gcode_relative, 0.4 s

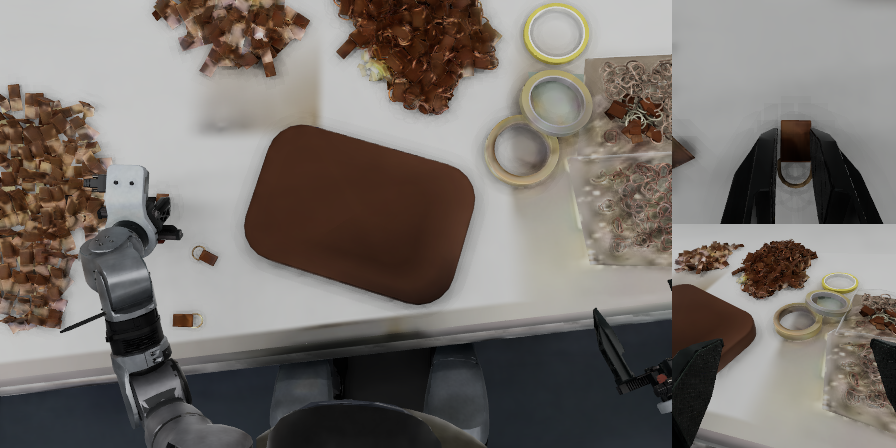R 167 -278 186, 90 37 -24, 36 -93 -8, 82. L 305 308 30, 57 -2 -82, -3 -100 0, 16. Camera 151 -13 872, 14 8 -99, 2 -100 -8

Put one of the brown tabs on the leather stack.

T2 G91 G1 X2.5 Y-63.9 Z59.3 A-0.3 B-0.4 C-13.0 S1.3
